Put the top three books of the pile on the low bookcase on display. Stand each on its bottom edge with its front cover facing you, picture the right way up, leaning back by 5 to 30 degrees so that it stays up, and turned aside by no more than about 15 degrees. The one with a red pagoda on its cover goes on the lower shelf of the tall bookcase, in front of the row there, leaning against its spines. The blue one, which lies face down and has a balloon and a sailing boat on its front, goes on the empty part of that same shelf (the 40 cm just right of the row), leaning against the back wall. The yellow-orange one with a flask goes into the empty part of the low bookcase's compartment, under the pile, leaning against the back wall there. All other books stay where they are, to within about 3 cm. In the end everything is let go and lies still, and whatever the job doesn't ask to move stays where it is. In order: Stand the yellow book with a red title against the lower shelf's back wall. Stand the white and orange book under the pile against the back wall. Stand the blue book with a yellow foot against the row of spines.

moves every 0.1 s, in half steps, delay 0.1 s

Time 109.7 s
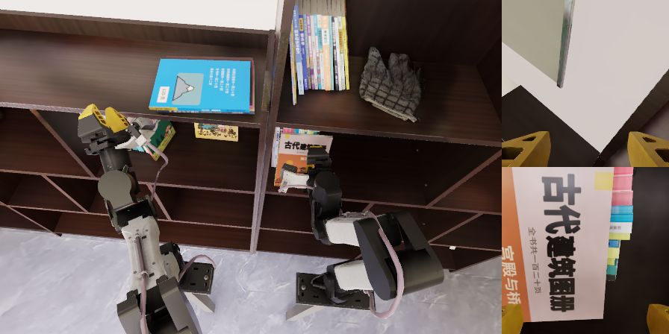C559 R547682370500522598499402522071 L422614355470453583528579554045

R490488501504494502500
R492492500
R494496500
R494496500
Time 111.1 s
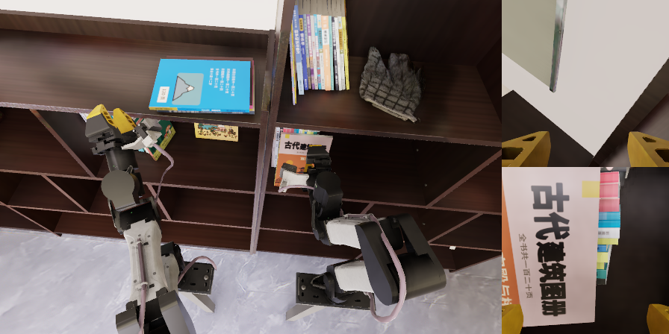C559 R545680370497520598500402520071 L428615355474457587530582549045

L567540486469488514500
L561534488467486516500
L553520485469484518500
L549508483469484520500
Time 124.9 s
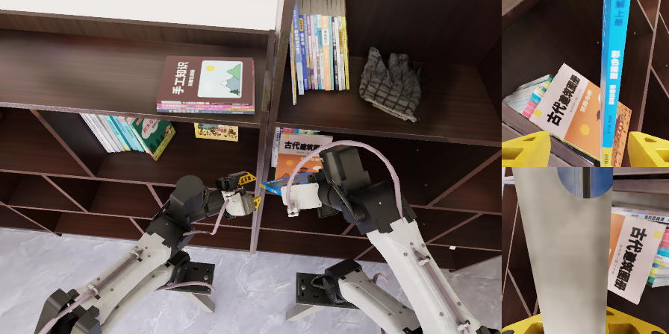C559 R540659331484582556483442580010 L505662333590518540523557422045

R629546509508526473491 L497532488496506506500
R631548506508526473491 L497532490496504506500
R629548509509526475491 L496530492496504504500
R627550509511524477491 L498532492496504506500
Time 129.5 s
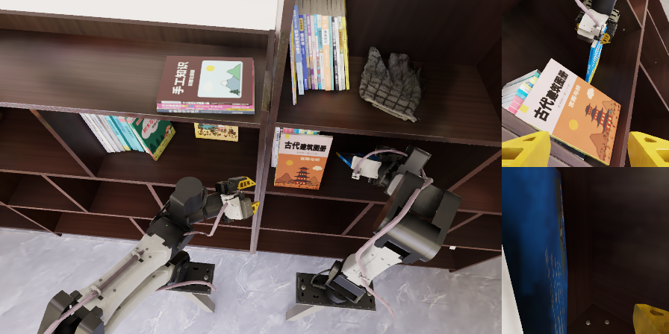C559 R602698376505562579508421561061 L504666331591521537519556420045

R517436515536508492505
R521436515537510490500
R523440511539510490500
R523452509536512492500
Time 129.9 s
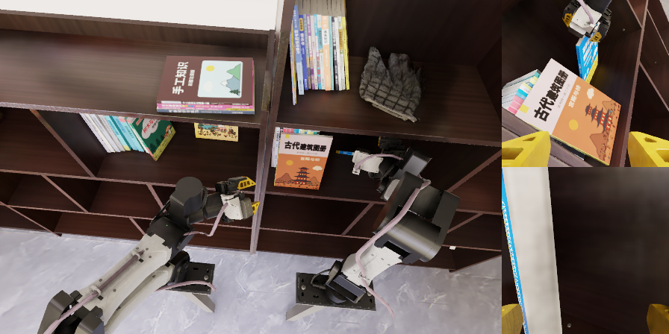C559 R602688382505542591506409542072 L504666331591521537519556420045

R523468509532514494500
R525482513528516496500
R525484519528516498500
R528490530522516499500
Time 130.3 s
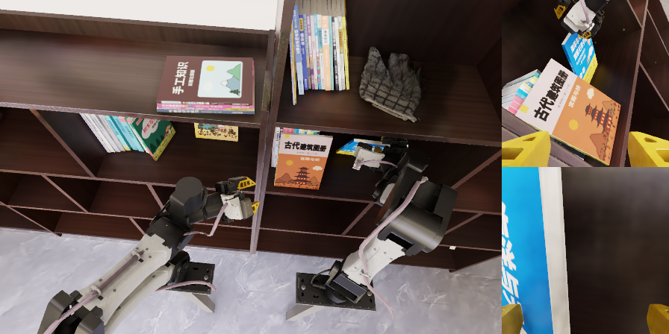C559 R603681387506520598503402520072 L504666331591521537519556420045

R529494542516516501500
R535488558512518497500
R544472572514520493500
R547470577510522491500
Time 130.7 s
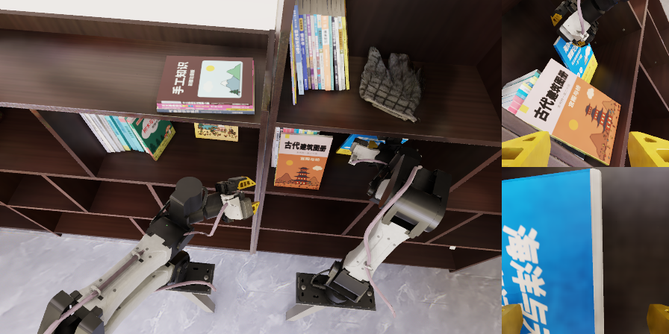C559 R601683395502514599506401514072 L504666331591521537519556420045

R549476579506522492500
R551478579506522492500
R553476579506524492500
R548476573508522492500
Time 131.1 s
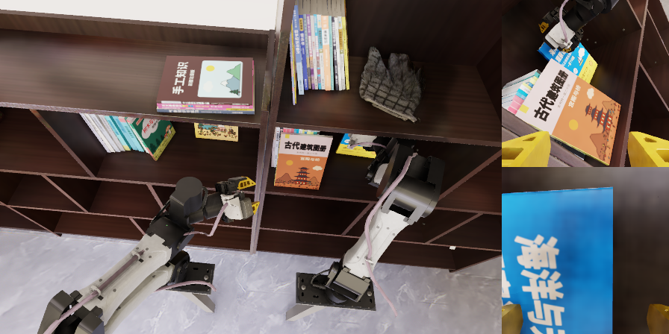C559 R602682409501513599506401513072 L504666331591521537519556420045

R546470565509522489500
R544472539507522490500
R545476517506522492500
R541480482506522492500
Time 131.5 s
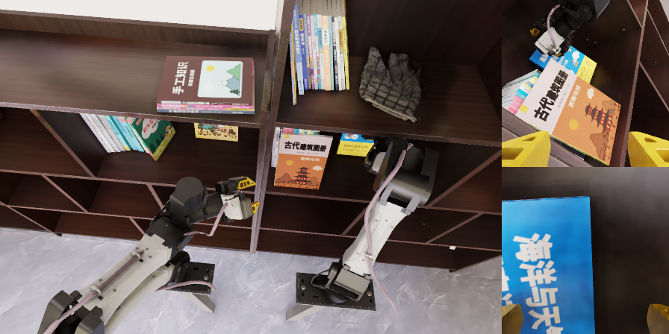C559 R603681418501512599505401512072 L504666331591521537519556420045

R540482458506522492500
R536488432504522492500
R531480416504522492500
R540452438509522489500
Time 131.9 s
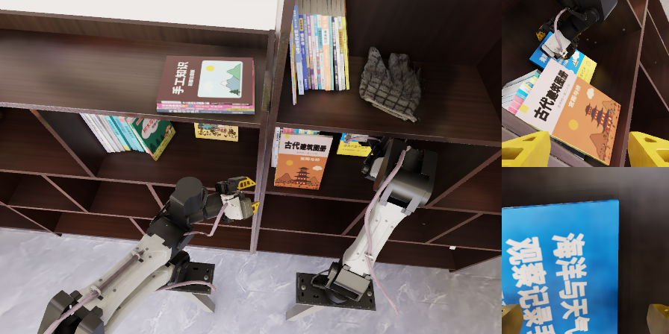C559 R601687412502515599507401515072 L504666331591521537519556420045

R542440466513520487500
R539444482511518487500
R537454484509518489500
R537454484509518489500
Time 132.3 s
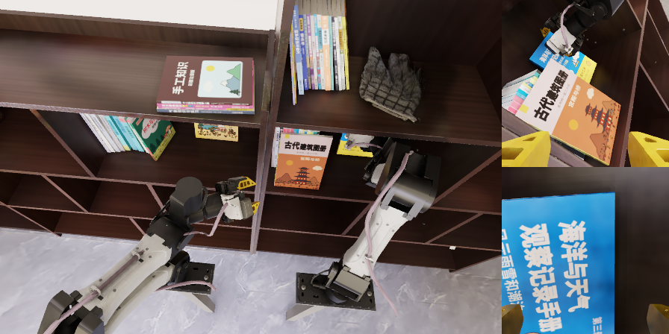C559 R602686408503514599506401514072 L504666331591521537519556420045

R539454486509518489500
R535458488509518489500
R528476492506514492500
R518494495500510494500
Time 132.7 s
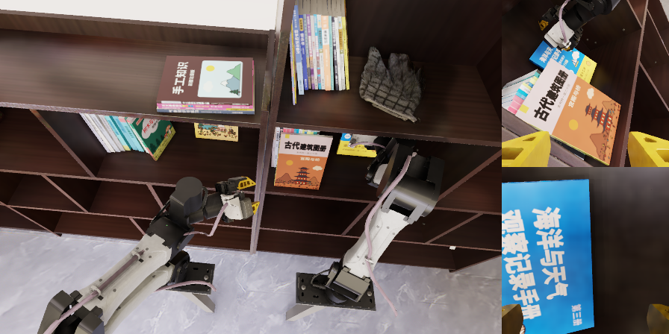C559 R605680407506509599504400509072 L504666331591521537519556420045

R512502497498506496500
R506502500
hold
hold
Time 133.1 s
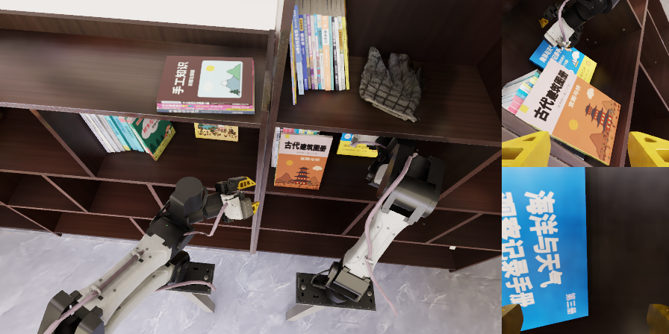C559 R607680407510509599502400509072 L504666331591521537519556420045

hold
hold
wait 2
R498506472500500502500
R497516442498500502500
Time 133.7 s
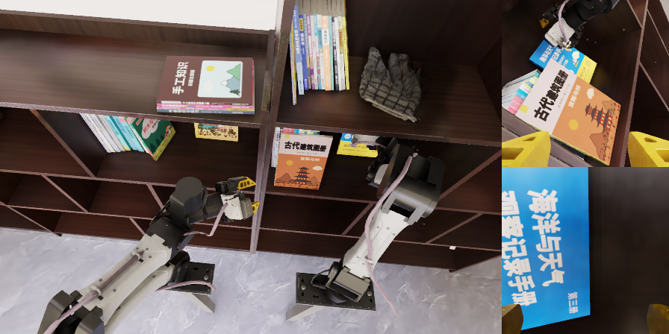C559 R607680406511510599502400510072 L504666331591521537519556420045

R494514402496500504500
R489504382494498506500
R482488367496496506500
R478478363498494504500
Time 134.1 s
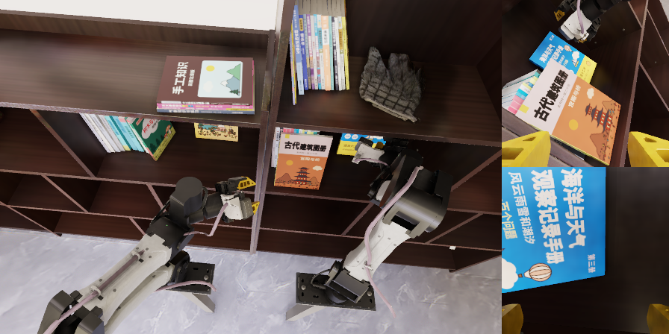C559 R608682389515514598505401513072 L504666331591521537519556420045

R472484365498494504500
R467494372498494504500
R464502394498494504500
R465506414498494504500
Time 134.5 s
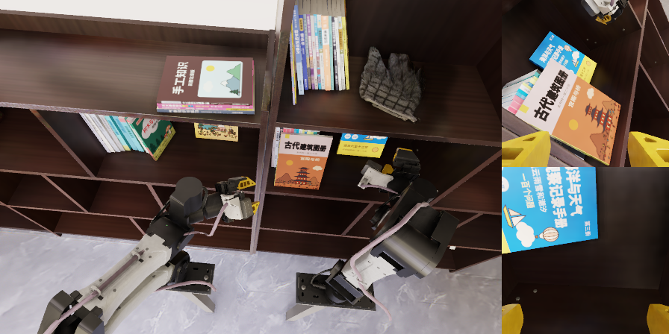C559 R606678364519514597507401513072 L504666331591521537519556420045

R471506454500492504500
R479508481500490504500
R486512499498490504500
R488512501498492504500
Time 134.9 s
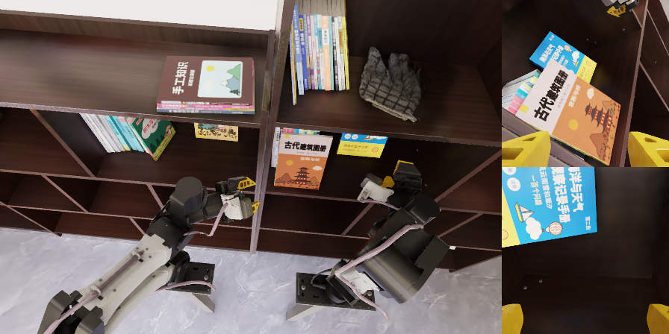C559 R604677356518514597508401512072 L504666331591521537519556420045

R490512503498494504500
R490512503498494504500
R492512500498496504500
R494512500
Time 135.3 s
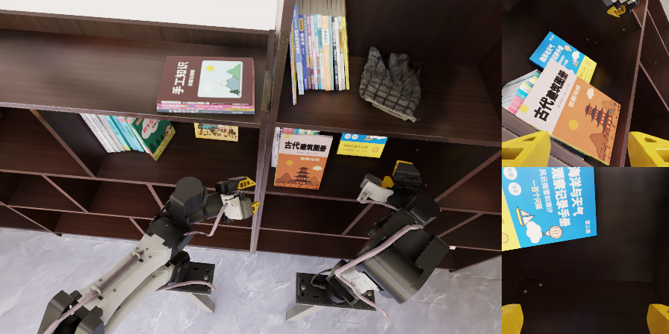C559 R603677356516513598508401512072 L504666331591521537519556420045

R498510500
R500506502
hold
hold
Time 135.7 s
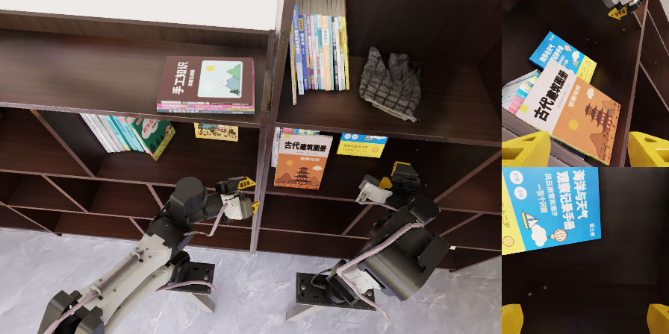C559 R602678356515515598509401513072 L504666331591521537519556420045

hold
hold
hold
hold
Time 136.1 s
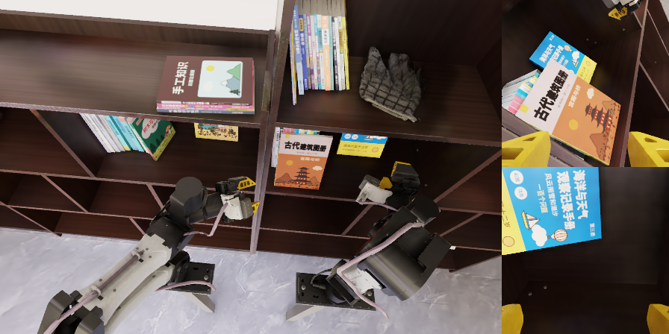C559 R602678356515515598509401513072 L504666331591521537519556420045

hold
hold
hold
hold
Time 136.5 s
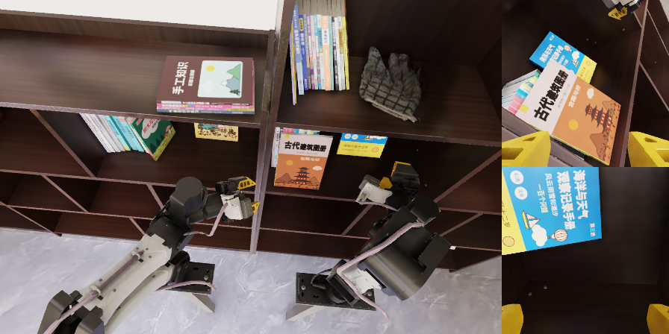C559 R602679356515515598509401513072 L504666331591521537519556420045

hold
hold
hold
hold
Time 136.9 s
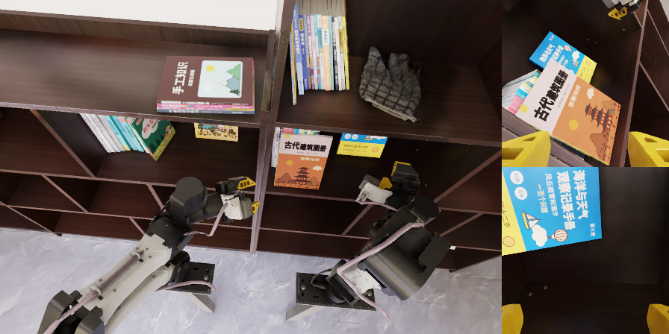C559 R602679356515515598509401513072 L504666331591521537519556420045

done
